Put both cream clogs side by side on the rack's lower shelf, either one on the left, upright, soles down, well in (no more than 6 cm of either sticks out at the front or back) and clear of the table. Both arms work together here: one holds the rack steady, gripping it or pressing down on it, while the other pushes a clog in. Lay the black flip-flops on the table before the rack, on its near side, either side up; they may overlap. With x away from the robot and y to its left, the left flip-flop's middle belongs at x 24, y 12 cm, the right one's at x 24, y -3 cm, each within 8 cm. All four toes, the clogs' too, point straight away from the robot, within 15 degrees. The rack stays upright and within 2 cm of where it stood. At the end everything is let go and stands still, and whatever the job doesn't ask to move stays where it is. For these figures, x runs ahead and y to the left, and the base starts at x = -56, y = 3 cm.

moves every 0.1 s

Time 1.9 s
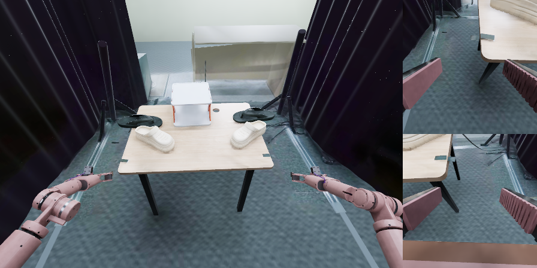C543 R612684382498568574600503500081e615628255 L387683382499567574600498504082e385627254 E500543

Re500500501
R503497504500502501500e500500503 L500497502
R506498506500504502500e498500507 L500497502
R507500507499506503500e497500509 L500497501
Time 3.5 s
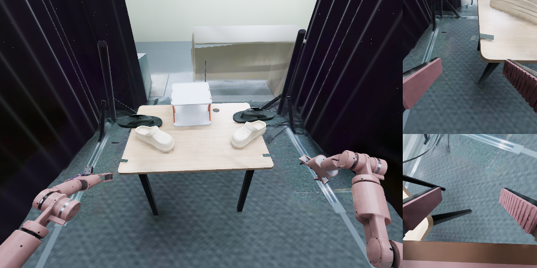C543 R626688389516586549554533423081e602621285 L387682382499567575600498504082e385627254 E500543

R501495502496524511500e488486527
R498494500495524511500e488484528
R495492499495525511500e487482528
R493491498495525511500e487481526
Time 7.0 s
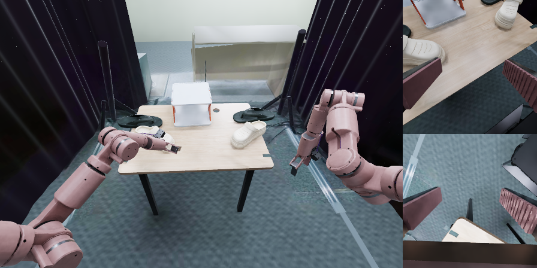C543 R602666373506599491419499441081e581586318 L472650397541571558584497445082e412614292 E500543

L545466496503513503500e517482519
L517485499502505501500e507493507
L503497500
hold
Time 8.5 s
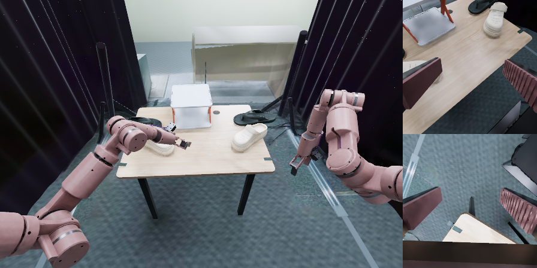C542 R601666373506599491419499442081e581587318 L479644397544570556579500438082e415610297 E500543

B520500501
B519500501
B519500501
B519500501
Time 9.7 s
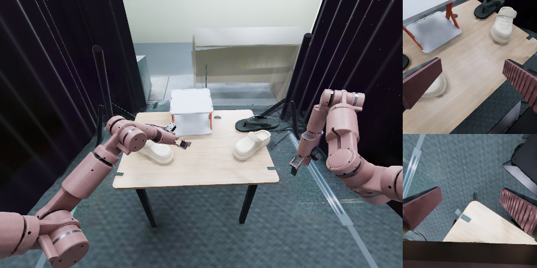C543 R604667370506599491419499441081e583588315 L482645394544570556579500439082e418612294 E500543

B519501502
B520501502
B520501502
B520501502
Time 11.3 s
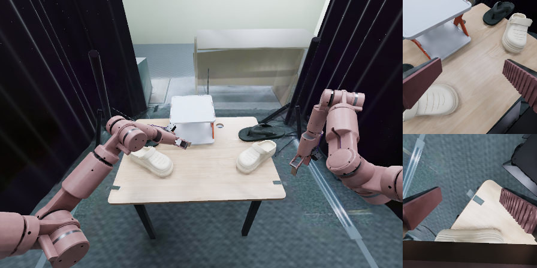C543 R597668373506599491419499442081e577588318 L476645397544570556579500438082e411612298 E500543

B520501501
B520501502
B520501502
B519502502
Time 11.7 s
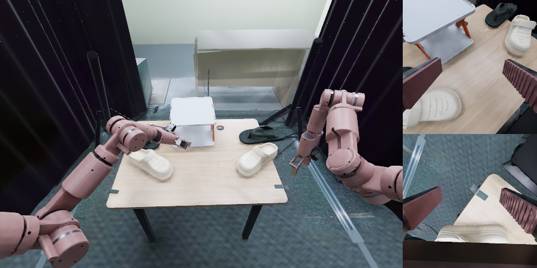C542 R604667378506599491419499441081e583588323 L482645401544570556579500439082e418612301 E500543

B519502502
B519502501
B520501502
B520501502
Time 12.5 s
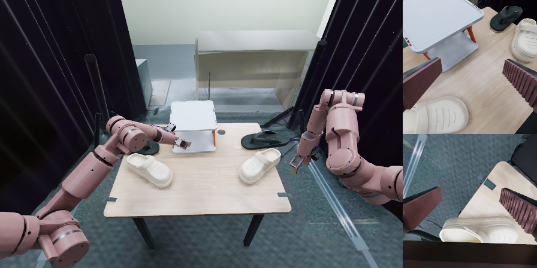C542 R607665374506599491419499442081e586585319 L485642398544570556579500439082e421609298 E500543

B519502502
B519502502
B520502502
B520501501
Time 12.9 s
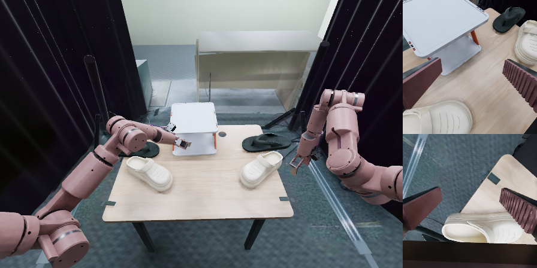C542 R602665372506599491419499442081e581585317 L480642396544570556579500438082e416609297 E500543

B520501501
B520501502
B519501501
B519501502
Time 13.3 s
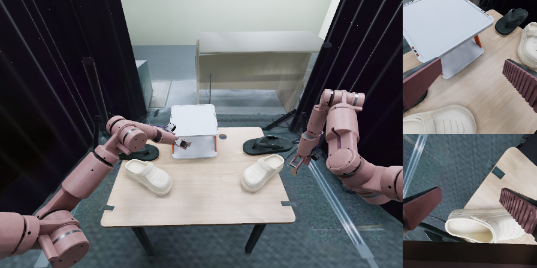C542 R603664376506599491419499442081e582584322 L481641400544570556579500439082e417608300 E500543

B519501502
B520502502
B520502501
B520502501
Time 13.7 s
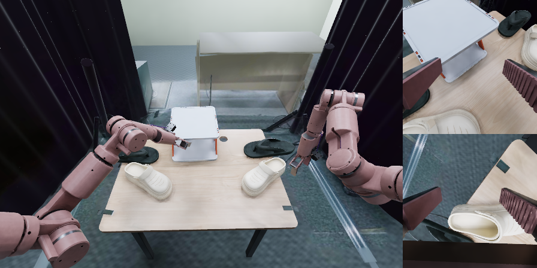C543 R595667369506599491419499442081e575588315 L474645393544570556579500438082e409611294 E500543

B520501502
B519501502
B519501502
B519501501
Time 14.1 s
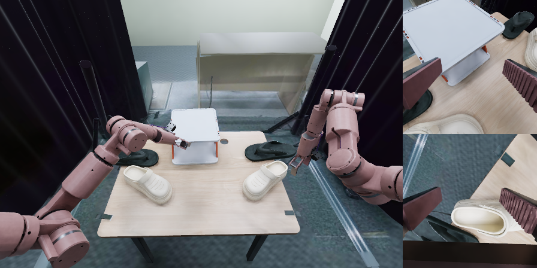C542 R605663377506599491420499440081e586583322 L483640398542570557580500441082e421607297 E500543

B519501501
B520501502
B520501502
B520502502
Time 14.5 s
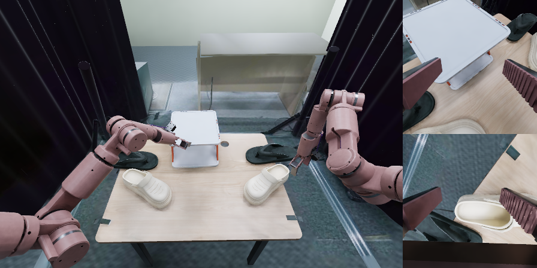C542 R603671372506599491419499442081e583591318 L482648396544570556579500439082e417615297 E500543

B520502502
B519502501
B519501501
B519501502
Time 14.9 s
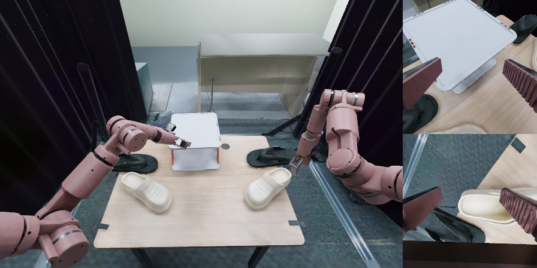C543 R604667372506599491419499442081e583587317 L483644396544570556579500438082e418611297 E500543

B519501502
B520501502
B520501502
B520501501
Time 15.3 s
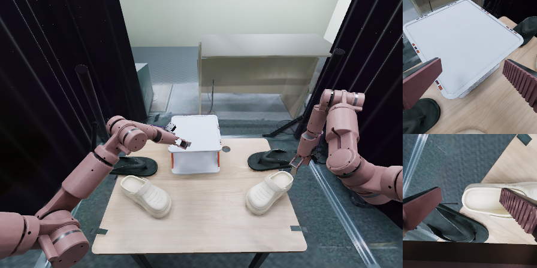C543 R603667372506599491419499441081e583587317 L481644396544570556579500439082e417611296 E500543

B520502501
B519502502
B519502502
B519501502
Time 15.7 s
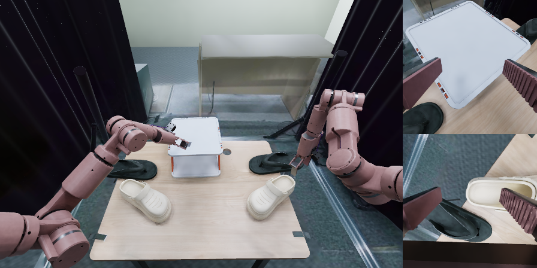C541 R605662377506599491419499441081e585582322 L484639400544570556579500439082e420606299 E500543

B519501501
B520501501
B515501501
B510501501
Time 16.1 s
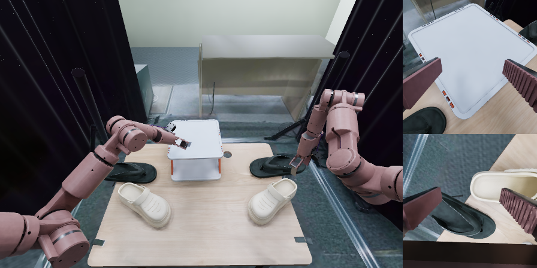C543 R602661370506599491419499442081e581581315 L480638394544570556579500438082e416605294 E500543

B505501501
hold
hold
hold
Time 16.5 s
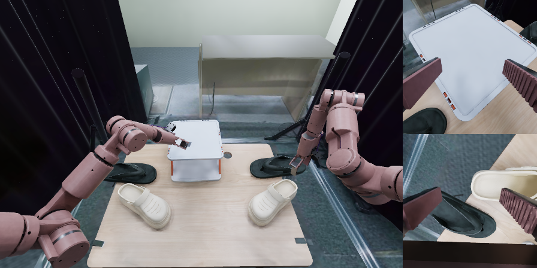C543 R602661369506599491419499442081e581581315 L480638393544570556579500438082e416605294 E500543

R500506500499500500460
R500512499499500500460
R499514499500500500471
R499514498500500500490
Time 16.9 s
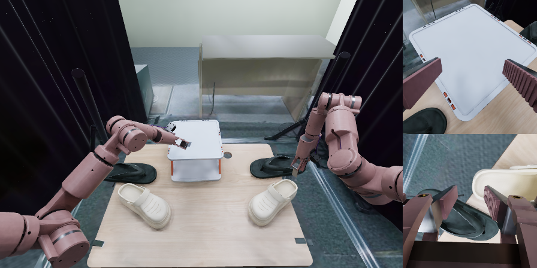C543 R602665370506599491419500442041e582582315 L480638393544570556579500438082e416605294 E500543

R499513498
R499513499
R499514499
R500511499
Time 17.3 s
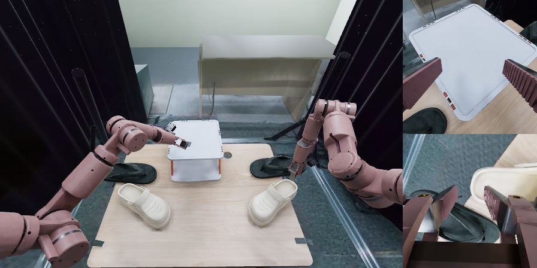C543 R601671369506599491419500441041e583584314 L480638393544570556579500438082e416605294 E500543

R500511499
R500513499
R500514499
R500513499
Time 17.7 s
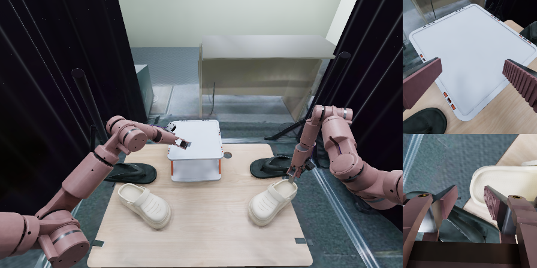C543 R601676369506599491419500441041e585585314 L480638393544570556579500438082e416605294 E500543

R499512499
R499511499
R500510499
R500509499499499500500
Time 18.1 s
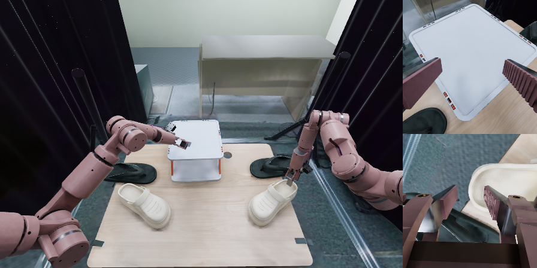C543 R601681369506599490419499441041e586585314 L480638393544570556579500438082e416605294 E500543

R500508499
R501505499
R500502500500500500460
R500501500500500500460
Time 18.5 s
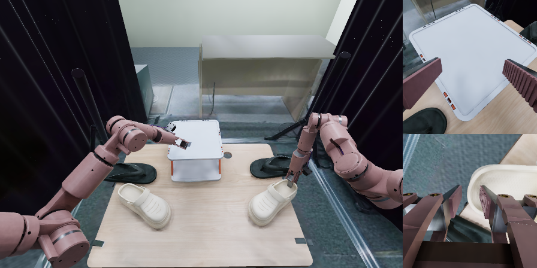C543 R601684368506599490419499441018e588585314 L480638393544570556579500438082e416605294 E500543

R500500500500500500473
R500500500500500500492
R500500500500500500495
hold
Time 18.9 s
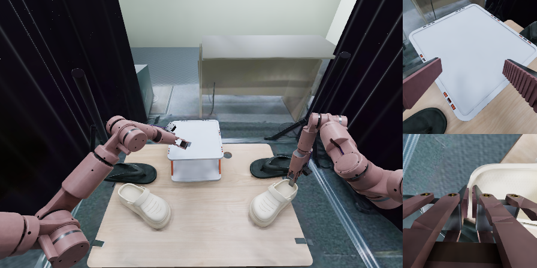C543 R601684368506599490419499441004e587585314 L480638393544570556579500438082e416605294 E500543

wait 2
R500494500
R500488500
R500486501
R499486500
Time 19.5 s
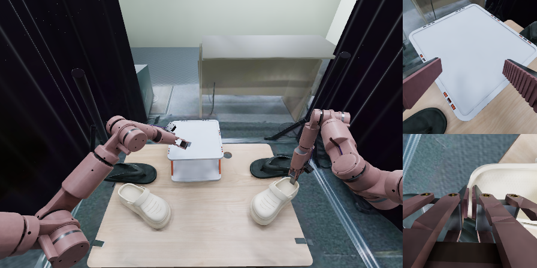C543 R601679368506599490419499441004e586585314 L480638393544570556579500438082e416605294 E500543

R500487501
R500493501
R500498501
hold
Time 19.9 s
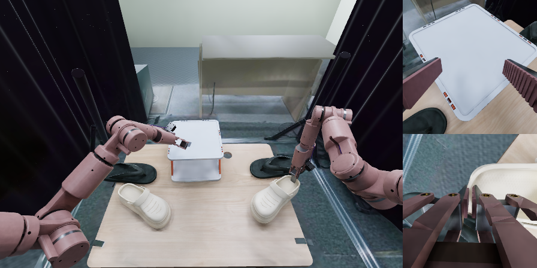C543 R601676368506599490419499441004e585585314 L480638393544570556579500438082e416605294 E500543

hold
Re498501499
R499500500500498499497e498502498
R499500499500495499497e497503497
R498501498500492500497e497504497
R497501500500490499497e497504496
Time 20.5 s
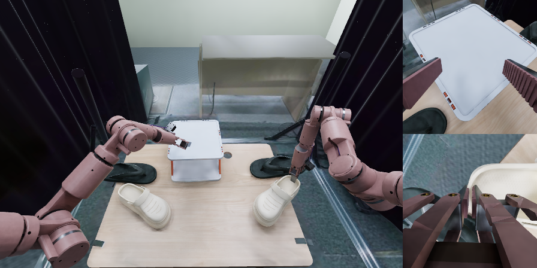C543 R601676368508599491425500434004e584586313 L480638393544570556579500438082e416605294 E500543

R497502499500488499497e497504496
R496502499500485499497e496506495
R494502498499484499497e497506494
R493502498499482498497e497506494
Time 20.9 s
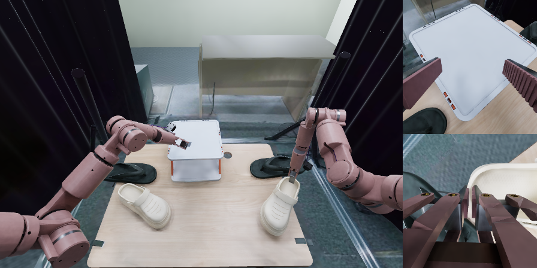C543 R599677368511599492442500418004e582588311 L480638393544570556579500438082e416605294 E500543

R492503498499479498497e495508492
R490503497498477499497e495508492
R489502497498476499497e495508491
R487502497499475499497e494509489
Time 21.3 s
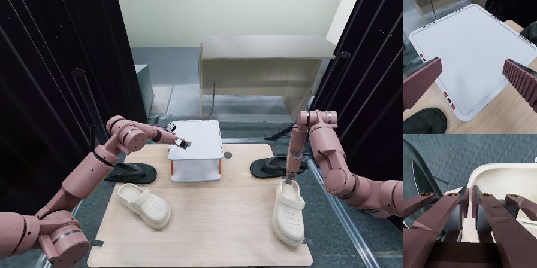C543 R594678367515599495475498403004e580591307 L480638393544570556579500438082e416605294 E500543

R484503496498474499497e494510488
R482504495498472498497e495509489
R481503495498470498497e494510487
R479503494497470499497e494509488
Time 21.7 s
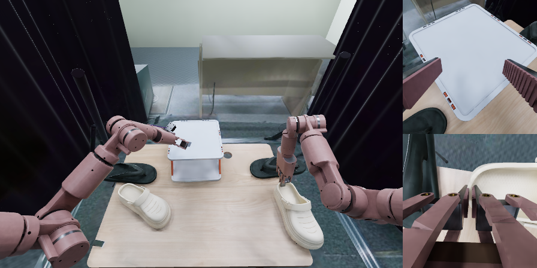C543 R587679365518598498519495402004e578596302 L480638393544570556579500438082e416605294 E500543

R477503493497469499497e495509488
R474502492497468499497e495510486
R472503490497467499497e494509486
R471503489497466500497e494509485
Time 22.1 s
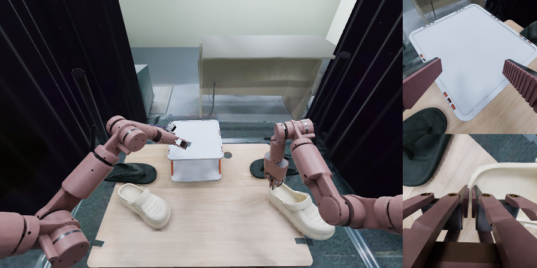C543 R575680361518598503565490424004e575599296 L480638393544570556579500438082e416605294 E500543

R469502487497466500497e495509485
R467502486497466499497e495508485
R466502484497465499497e495507485
R465501482497465500497e496508485
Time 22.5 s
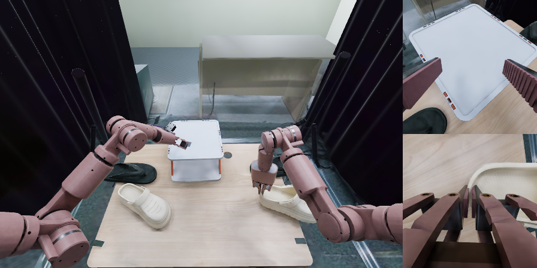C543 R561681355516598508594487469004e573603290 L480638393544570556579500438082e416605294 E500543

R464501480497465500497e496507485
R465500479498466500497e496506485
R464499478498466500497e496506485
R465499476498466500497e496505486
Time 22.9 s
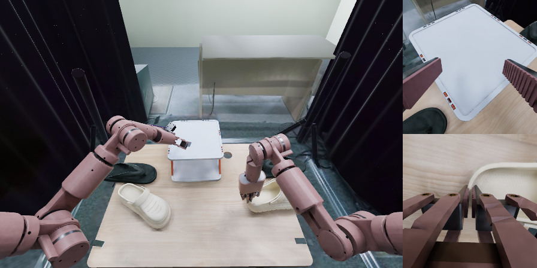C543 R546681346511599511597487523004e572606283 L480638393544570556579500438082e416605294 E500543

R465498475498467501497e497505486
R466498474498469501497e497504487
R467497474499470501497e497504487
R468496474500470501497e498504487
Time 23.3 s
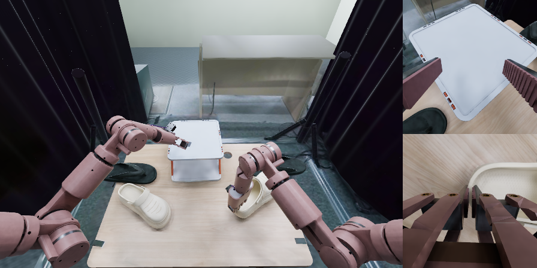C543 R531679335504599512575489566004e571607278 L480638393544570556579500438082e416605294 E500543

R470496472499471501497e498503488
R472496473499473501497e498503489
R474495474500475501497e498503489
R476495474500477501497e499503489
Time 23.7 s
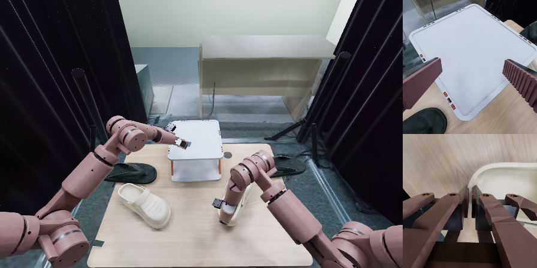C543 R520677324497599511542491590004e570608273 L480638393544570556579500438082e416605294 E500543

R478495476501478502497e499503490
R481495478501480502497e500503491
R484496479500483501497e499501493
R486495483500485501497e499501494
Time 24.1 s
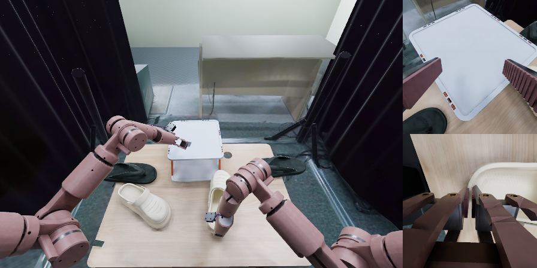C543 R512676315492599510515491598004e569609269 L480638393544570556579500438082e416605294 E500543

R488496485501488501497e499501495
R490497488501491501497e500501495
R493498491500493501497e499500497
R496499494500496500497e500500498
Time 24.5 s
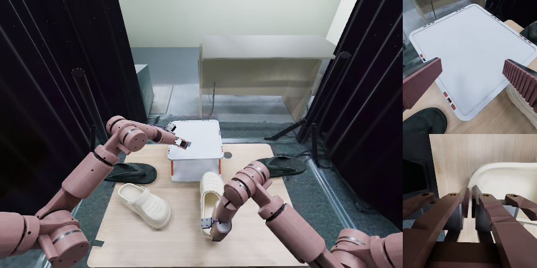C543 R509674311489599510503491600004e569609268 L480638393544570556579500438082e416605294 E500543

R498499497e500500499
hold
hold
hold
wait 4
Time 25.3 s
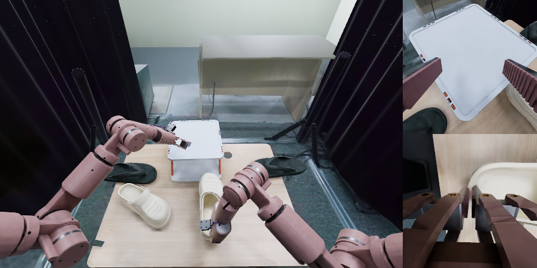C543 R508674310489599509502491600004e569609268 L480638393544570556579500438082e416605293 E500543

R500502506 L499506500500500500460
R499504512 L499511499499500500460
R499504513 L499513498499500500469
R499504513500499501497 L499513498500499500489
